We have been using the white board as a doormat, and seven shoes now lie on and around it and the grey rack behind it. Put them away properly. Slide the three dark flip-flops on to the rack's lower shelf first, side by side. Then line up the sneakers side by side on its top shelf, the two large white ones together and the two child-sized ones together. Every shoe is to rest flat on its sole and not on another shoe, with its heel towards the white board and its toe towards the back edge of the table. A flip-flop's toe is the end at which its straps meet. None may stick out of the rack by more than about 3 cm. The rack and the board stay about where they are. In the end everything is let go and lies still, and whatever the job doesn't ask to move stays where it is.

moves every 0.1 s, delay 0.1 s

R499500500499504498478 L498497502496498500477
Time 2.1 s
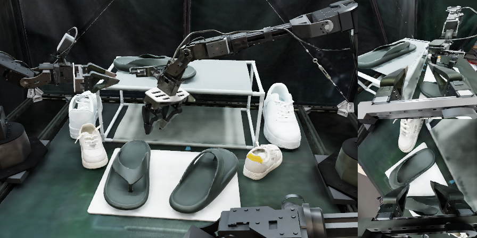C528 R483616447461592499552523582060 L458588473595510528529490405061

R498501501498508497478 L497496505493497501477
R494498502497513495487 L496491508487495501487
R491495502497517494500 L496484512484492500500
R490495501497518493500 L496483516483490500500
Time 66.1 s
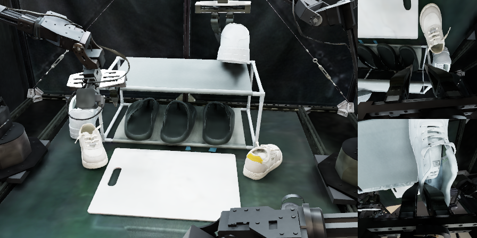C528 R531571493505600499598495482006 L448609470510593536401509504034

R500516493 L456495502491494503500
R501515493 L457496506490494504500
R501514493 L459497508490493504500
R501516491501499500495 L462499514490492505500
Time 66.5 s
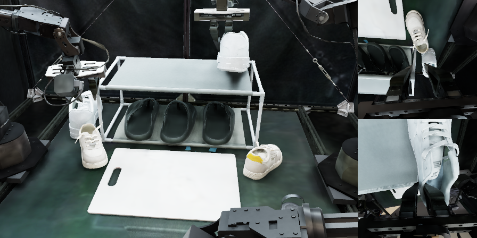C528 R530576491505600498598495481006 L434605471507596527400508497034

R500518489 L465500520489491506500
R500514491 L475503516492493505500
R500513492 L481504521492492505500
R500513491 L485503527490493506500
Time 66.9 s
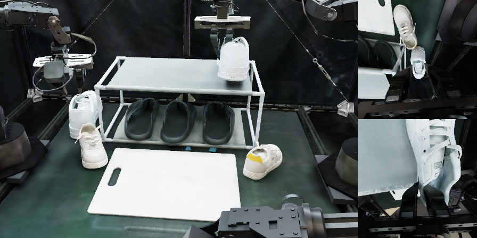C528 R531580489505600499598495481006 L423603478501598518401503489034

R500510492 L488503525492492506500
R500509492 L489505527491492506500
R499509491 L491506530490494506500
R499508492 L490506530491493506500
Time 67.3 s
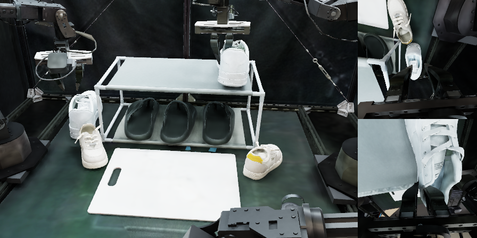C528 R531583488505600499598495481006 L418603487494599508402496482034

R499506493 L492505526492493505500
R499503494 L494505522492495504500
R499501494500498499519 L496505515494497503500
R499501494500498499519 L498504508496498502500
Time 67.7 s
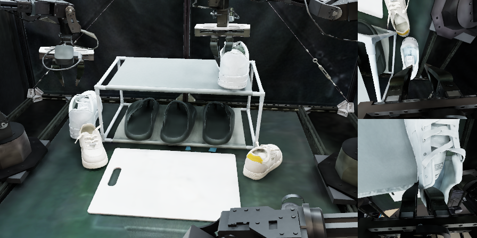C528 R531585487505600499598495481008 L415604495489599500404489475034

R499500495500498499514 L501503502
R501500497 L500504501
R501491500 L500504501
R501481501 L500504501
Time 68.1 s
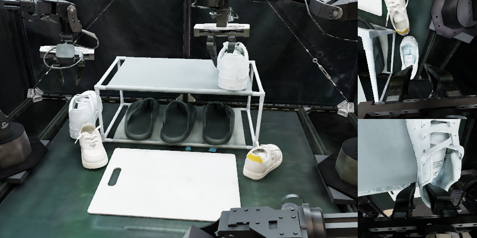C528 R530584486505600499598495482023 L415604496488599499404488475034

R499472502 L500502501
R498472502
R498481503
R498485503
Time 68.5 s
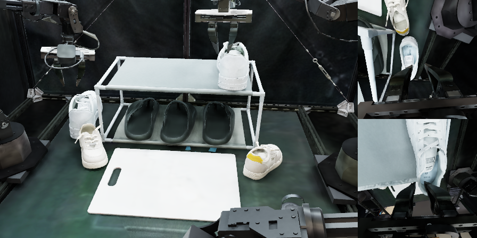C528 R531574486504600500598496482023 L415605497487599497404487475034

R497488503
R498489503
R498492502
R498495503
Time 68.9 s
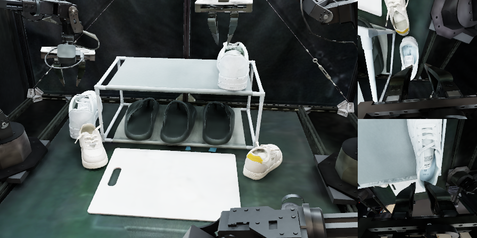C528 R530568486504600500598496482023 L415605497487599497404487475034

R497497502
R497497502
R498497502
R498497502
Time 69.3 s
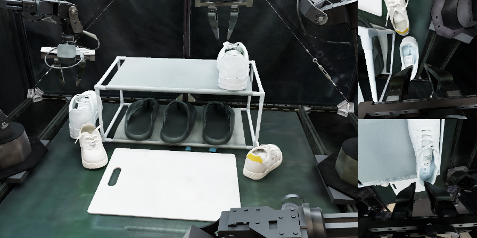C528 R530564486504600500598496482023 L415605497487599497404487475034

R498499502
R498502502
R498504502
R498506502
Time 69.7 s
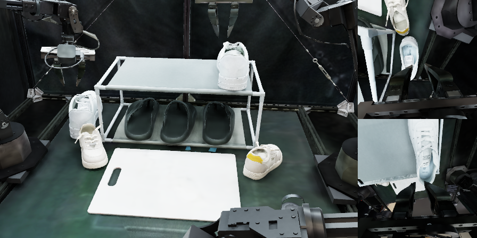C528 R530562486505600500598496481023 L415605497487599497404487474034

R498506502
R498506502
R498504502
R499503501
hold
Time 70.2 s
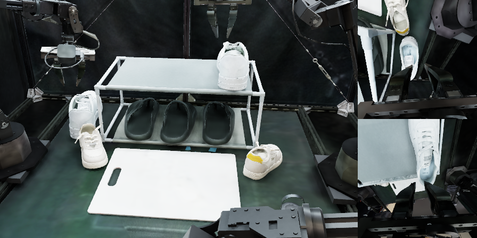C528 R530564486505600499598495482023 L415605497487599497404487474034

hold
hold
L497512499501503498500
L495524499501506497500
L492535498500505497500
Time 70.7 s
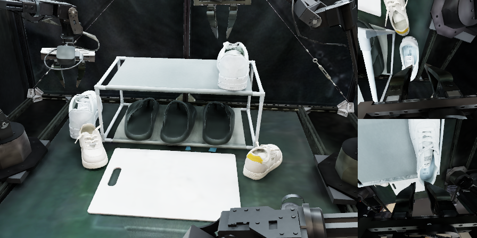C528 R530564487506600499598494482023 L415607497488599498403488477034

L492540497500504498500
L493534496
L494536496
L494539495
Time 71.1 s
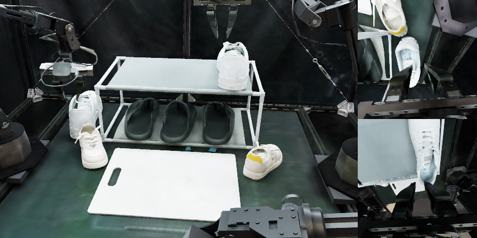C528 R530564487506600499598494482023 L413619497492600499402492482034

L494535496
L495529497
L495525497
L495523497
